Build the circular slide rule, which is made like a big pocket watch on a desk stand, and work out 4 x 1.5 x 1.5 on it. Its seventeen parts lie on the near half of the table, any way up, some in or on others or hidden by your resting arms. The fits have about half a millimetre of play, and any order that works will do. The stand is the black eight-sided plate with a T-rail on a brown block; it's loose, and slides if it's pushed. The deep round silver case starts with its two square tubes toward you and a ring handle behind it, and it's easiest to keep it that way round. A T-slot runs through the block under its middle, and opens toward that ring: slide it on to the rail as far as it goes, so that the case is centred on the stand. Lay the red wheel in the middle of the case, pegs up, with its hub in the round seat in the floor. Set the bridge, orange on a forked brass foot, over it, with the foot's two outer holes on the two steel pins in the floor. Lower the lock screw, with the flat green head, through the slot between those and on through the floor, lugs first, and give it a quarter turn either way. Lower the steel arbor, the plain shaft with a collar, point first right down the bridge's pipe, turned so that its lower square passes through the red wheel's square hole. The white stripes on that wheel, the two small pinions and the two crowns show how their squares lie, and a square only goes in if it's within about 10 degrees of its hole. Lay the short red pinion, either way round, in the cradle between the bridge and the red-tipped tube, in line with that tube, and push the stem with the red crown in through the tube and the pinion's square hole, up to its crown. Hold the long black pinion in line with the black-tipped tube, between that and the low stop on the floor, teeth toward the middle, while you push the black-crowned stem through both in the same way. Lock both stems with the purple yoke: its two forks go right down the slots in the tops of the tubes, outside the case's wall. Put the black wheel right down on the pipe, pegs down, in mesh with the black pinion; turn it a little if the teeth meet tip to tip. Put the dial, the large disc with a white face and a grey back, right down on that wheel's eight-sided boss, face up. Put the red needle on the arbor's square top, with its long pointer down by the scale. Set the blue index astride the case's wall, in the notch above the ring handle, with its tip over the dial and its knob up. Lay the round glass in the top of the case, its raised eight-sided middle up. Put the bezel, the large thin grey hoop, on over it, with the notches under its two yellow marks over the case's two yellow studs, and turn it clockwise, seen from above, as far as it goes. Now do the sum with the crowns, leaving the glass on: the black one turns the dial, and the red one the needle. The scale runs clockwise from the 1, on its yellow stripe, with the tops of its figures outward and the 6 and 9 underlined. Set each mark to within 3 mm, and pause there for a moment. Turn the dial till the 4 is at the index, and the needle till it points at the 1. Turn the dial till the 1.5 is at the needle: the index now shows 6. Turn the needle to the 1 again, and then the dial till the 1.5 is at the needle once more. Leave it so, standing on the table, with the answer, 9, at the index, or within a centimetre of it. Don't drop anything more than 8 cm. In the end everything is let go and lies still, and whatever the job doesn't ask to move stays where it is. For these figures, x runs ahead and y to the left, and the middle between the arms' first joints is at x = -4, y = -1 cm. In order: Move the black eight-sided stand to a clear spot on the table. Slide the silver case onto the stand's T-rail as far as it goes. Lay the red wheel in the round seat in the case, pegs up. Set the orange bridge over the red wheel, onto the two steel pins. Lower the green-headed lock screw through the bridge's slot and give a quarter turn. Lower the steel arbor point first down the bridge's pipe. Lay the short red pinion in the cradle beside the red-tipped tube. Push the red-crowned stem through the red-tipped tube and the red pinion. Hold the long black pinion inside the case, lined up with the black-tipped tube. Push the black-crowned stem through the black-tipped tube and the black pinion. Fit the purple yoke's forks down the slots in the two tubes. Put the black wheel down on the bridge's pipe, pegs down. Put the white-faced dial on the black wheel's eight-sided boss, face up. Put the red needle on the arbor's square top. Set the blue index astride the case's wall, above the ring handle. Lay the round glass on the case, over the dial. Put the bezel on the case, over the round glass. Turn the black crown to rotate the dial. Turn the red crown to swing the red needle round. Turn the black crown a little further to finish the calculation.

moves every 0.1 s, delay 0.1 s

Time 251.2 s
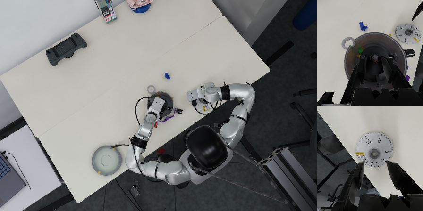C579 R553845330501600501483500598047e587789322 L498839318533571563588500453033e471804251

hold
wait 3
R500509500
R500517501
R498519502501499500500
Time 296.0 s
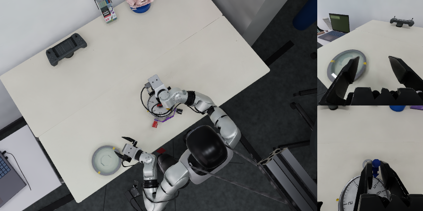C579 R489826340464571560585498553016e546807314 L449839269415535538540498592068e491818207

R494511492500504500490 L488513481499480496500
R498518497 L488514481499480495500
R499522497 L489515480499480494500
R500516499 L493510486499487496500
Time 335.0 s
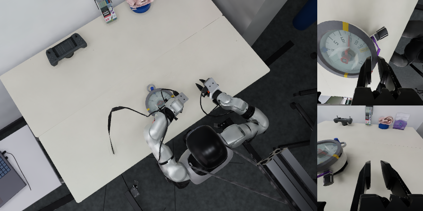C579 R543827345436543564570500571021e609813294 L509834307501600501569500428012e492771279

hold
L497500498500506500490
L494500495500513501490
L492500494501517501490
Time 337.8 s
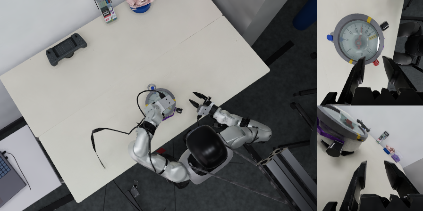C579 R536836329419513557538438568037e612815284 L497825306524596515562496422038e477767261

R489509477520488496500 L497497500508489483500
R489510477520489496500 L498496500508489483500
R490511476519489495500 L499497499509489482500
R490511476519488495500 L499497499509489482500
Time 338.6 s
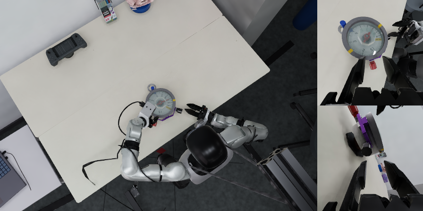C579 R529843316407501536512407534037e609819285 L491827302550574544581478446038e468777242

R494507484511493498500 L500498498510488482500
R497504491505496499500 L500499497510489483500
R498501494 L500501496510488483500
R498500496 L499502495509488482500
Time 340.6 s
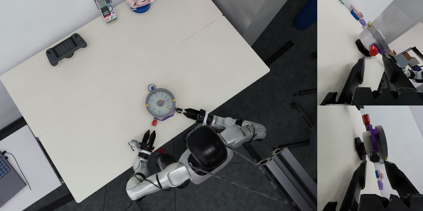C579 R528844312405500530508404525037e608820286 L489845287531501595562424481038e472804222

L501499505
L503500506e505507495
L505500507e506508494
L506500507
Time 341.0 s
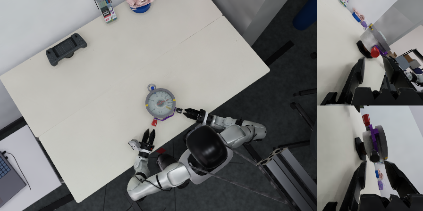C579 R528845312405500530508404525037e608820286 L489846289529502596562423483038e473806221

L503498507
L503500502
L502500500
L502499499
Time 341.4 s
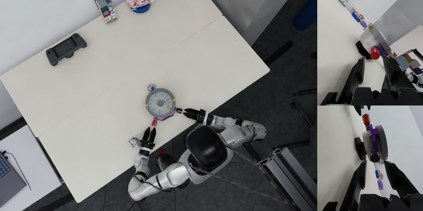C579 R528845312405500530508404525037e608820286 L489845291529501596563424482038e474807221

L502499499
L503499499
L502500499
L501500499
hold
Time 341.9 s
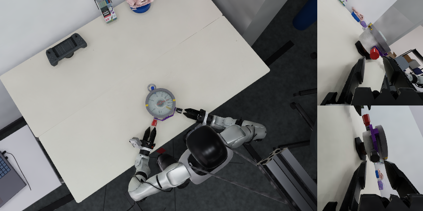C579 R528845312405500530508404525037e607820286 L489845291529501596562424482038e474808221

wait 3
R495500501501501500500 L502500505500501499500
R490499502 L504500509
R489500503502501499500 L504500512500501499500
R491501502503501498500 L503500510
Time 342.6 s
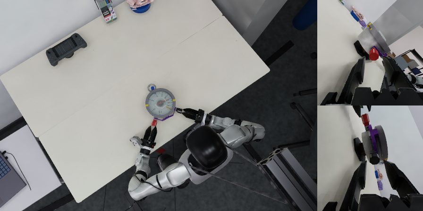C579 R525844313405499531509403524037e606822286 L491845293530500595561423481038e474809221

R493501501 L502500508500501499500e504507498
R493501502 L502500508e505508497
R493500502 L501500509
R493501503 L500498511
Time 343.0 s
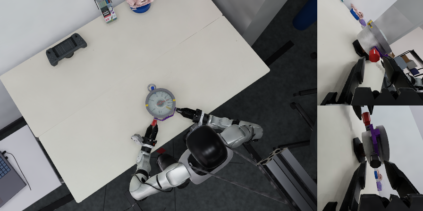C579 R522844313405499531508403522037e604823286 L492845295531500595559422481038e475811222

R495501502 L501499507
R497501502500500500481 L500499504500500501480
R499501501500500500481 L500499503500500501480e503503498
R500501501500500500489 L500499502500500501489e503503498
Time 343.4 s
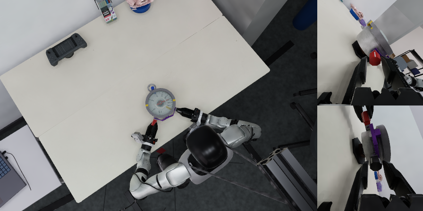C579 R521844314405499531508403522024e603824286 L492845296531501595560422481024e475811222

R500500500500500500494 L500498503501500500495
R500500500500500500494 L500498502501500500495
R500500500500500500494 L500498502501500500495
R500500500500500500504 L500499502501500500505
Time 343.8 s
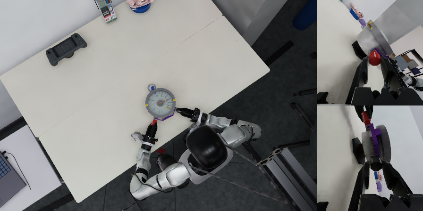C579 R521844314405499531508403522024e603824287 L492845297531501595560422481024e476812222

hold
hold
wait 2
R500500499494500501500 L500499500507500521500
R500500499489500503500 L500499501514499541500
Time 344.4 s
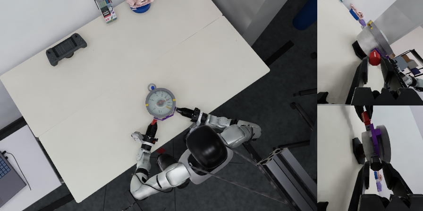C579 R521844314405499531509403522024e603824287 L492845297531501595564426480024e476813222

R500500499490500503500 L500498500519499556500
R500500499495499501500 L501499499520500559500
L502499498521500560500
L501500498521500560500
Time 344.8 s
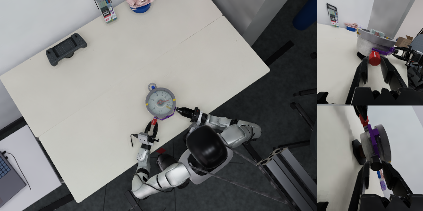C579 R521844314405499532511405530024e603824287 L491846298530501595593480470024e477815222

L501500498520500560500
L501500498520500560500
L500500499520500561500e507506493
L500500499520500561500e508505491
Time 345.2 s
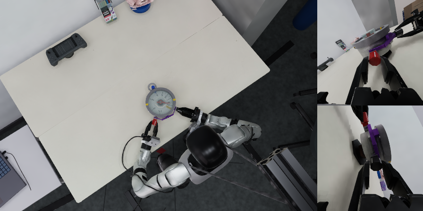C579 R521844314405499532511405530024e603824287 L490846298530500595576560476024e479817222

L500499499513500541500
L500499499506500520500
L501500499502500504500
hold
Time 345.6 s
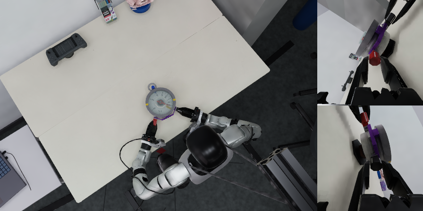C579 R521844314405500532511405530024e603824287 L490845298530500595549585484024e480818221

hold
hold
hold
R500500500495500502500 L500500499507500520500
R500500500490500504500 L501500499514500541500
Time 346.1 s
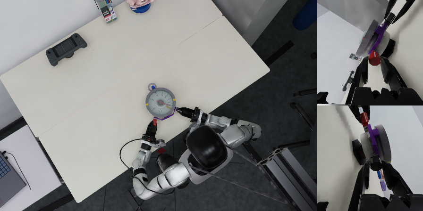C579 R521844314405500531511405531024e603824287 L489845298530500595547587485024e481818221

R500500500491500503500 L500499500512500536500
R500500500496500502500 L500499501506500519500
L500500500501500505500
hold
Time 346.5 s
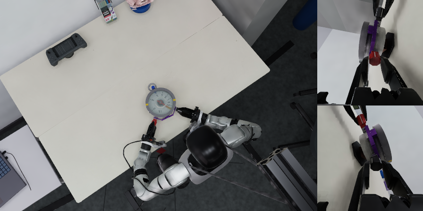C579 R521844314405499531513409538024e603824287 L489845298531500595516599495024e481818219

hold
L501499500496500488500
L501500500492500476500
L500500500493500478500
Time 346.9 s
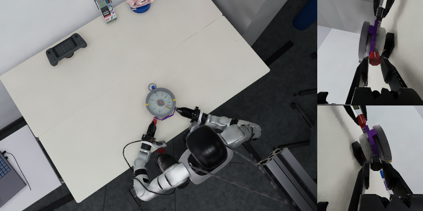C579 R521845314405499531513409538024e603824287 L489845298530500595526596491024e481818219

L500500500497500488500
L500500500499500496500
hold
hold
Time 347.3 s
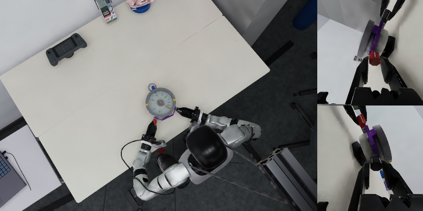C579 R521845314405499531514409538024e603824287 L489845298530500595536593489024e481819220

hold
hold
hold
hold
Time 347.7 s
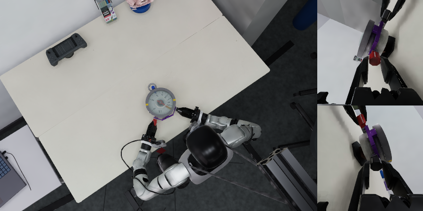C579 R521845314405499531514409538024e603824287 L489845298530500595536592489024e481819220

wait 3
R500500501478500506500
R500500501457500513500
R500500500441500518500
R500500500438499519500
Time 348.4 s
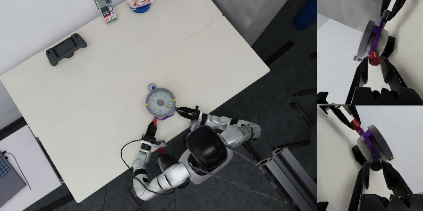C579 R521845314405499532524432570024e603824287 L489845298530500595536592488024e481818220

R500500501437500520500
R500501501437499520500
R500501501437499519500
R500501501437499519500
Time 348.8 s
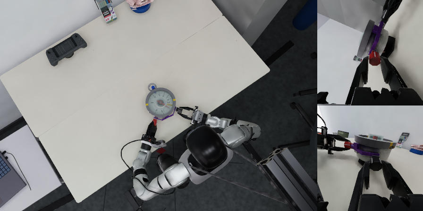C579 R521844313405500531531504595024e603824287 L489845298530500595536592488024e481818220

R500501500437499519500
R500502499436499519500
R499502498436498519500
R499502498436498519500
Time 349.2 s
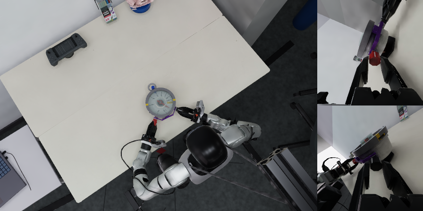C579 R521844313405500531521574564024e603824287 L489845298530500595536592488024e481818220

R499501498436497519500
R499501497436497519500
R499501497458498513500
R500501497480498506500
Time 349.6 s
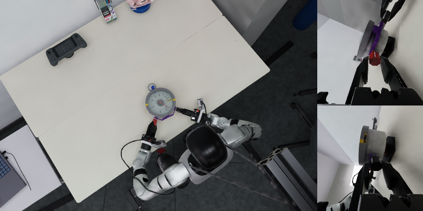C579 R521844314405500532500600501024e604824286 L489845298530500595536592489024e481818220

R500500497495497501517
R500500497497498500517
R501500499499499499512
hold
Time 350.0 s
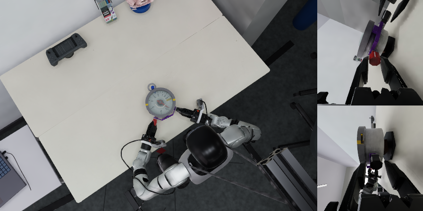C579 R521844313405500530499600497039e603825285 L489845298530500595536592488024e481818220

hold
hold
hold
R500501500521500493500
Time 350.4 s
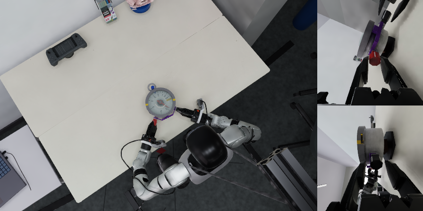C579 R521844313404501529500600497040e603825284 L489845298530500595536592488024e481818220

R500500500542500487500
R500500500558500482500
R499499499562500481500
R499498499564500481500
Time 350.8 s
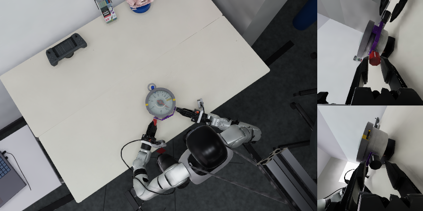C579 R521845313405502530515590542040e603825284 L489845298530500595536592488024e481818220

R499499498564500481500
R500500498564500481500
R499500497563499481500
R499500496563499481500
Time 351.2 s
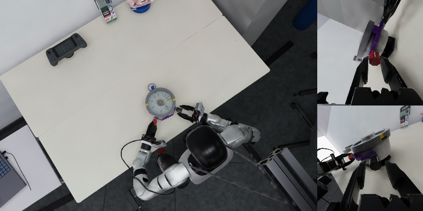C579 R521845314405502532531522592040e603826283 L489845298530500595536592488024e481818220

R499498497563499481500
R498498498564499481500
R498499498564499480500
R499500498542499487500
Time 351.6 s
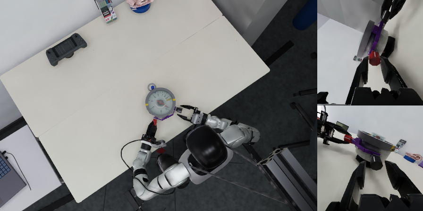C579 R521845314405501532527446580040e602826282 L489845298530500595536592488024e481818220

R499499499520499494500
R499499499505499499477e499502496
R499499499502500500477e498502496
R499499498501499500487
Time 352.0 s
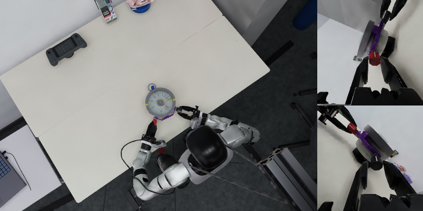C579 R521845314405500532523432569024e602826282 L489845298530500595536592488024e481818220

R499500498500499500494
R499500498500499500494
R499500498500499500494
R499500498483499506504
R499500499467499511500
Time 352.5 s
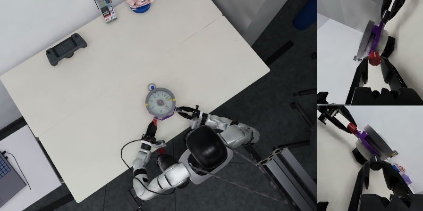C579 R521845314405500532524434571024e602826282 L489845298530500595536592488024e481818220

R499500499455500514500
R500500499453500515500
R500500499468500510500
R500500499484499505500
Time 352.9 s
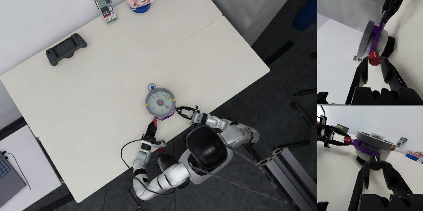C579 R521845314405501532531475592024e602826282 L489845298530500595536592488024e481818220

R500500499495499502500
hold
hold
hold
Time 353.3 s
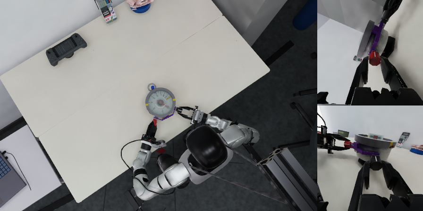C579 R521845314405500531531485594024e602826282 L489845298530500595536592488024e481818220

hold
R499500499511500496500
R499500499521500493500
R499500499519500494500
R500500499510500497500
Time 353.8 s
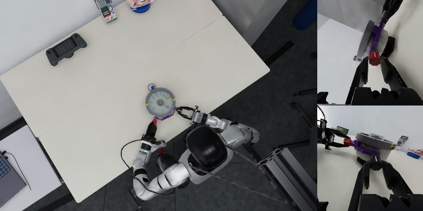C579 R521845314405500532530469590024e602826282 L489845298530500595536592488024e481818220

R500500499503500499500
hold
hold
hold
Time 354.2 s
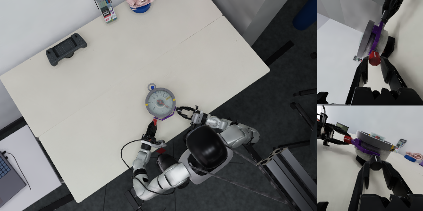C579 R521845314405500532530466589024e602827282 L489845298530500595536592488024e481818220

L500500500493501478500
L500500500486501457500
L500500500481501441500
L500499500479501437500
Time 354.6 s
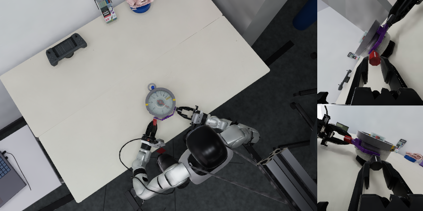C579 R521845314405500532530466589024e602827282 L490846298530500595562576480024e480818221

L500499500479501436500
L500500500479500435500
L500500500479500435500
L501500500479500435500
